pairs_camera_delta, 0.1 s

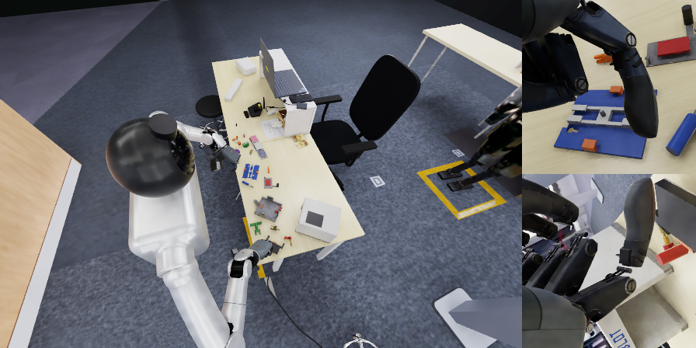R -2 399 934, 41 80 44, 31 -58 76, 63, tips 22 88 51, 7 168 134, -22 86 78, -43 102 82, -63 120 75. L -190 -27 1157, -14 73 66, -95 -28 11, 49, tips 19 -58 58, 16 -147 140, -18 -101 59, -38 -117 63, -56 -130 67. Camera 1081, 0 -56 -83

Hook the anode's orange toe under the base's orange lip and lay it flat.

R: position x=-2 y=-1 z=+2 rotation rx=-0.9 ry=-0.4 rz=-0.1 grip=-3 thumb thumb_x=+0 thumb_y=+0 thumb_z=+0 index index_x=+0 index_y=+0 index_z=+0 | L: position x=-3 y=+0 z=+3 rotation rx=+0.9 ry=-0.5 rz=+1.0 grip=-3 thumb thumb_x=+0 thumb_y=+0 thumb_z=-1 index index_x=+0 index_y=+0 index_z=+0
